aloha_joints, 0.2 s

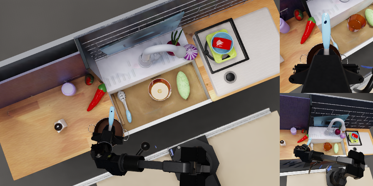R joints 65 3 23 -37 70 111, 205 220 120, 46 -26 -85, -51 -86 -1, 11. Camera 189 117 1278, 8 -2 -100, -37 -93 -1
[1.137, 0.059, 0.405, -0.651, 1.224, 1.941, 0.19]

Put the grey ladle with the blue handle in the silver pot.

[1.120, 0.125, 0.443, -0.679, 1.163, 2.007, 0.00]
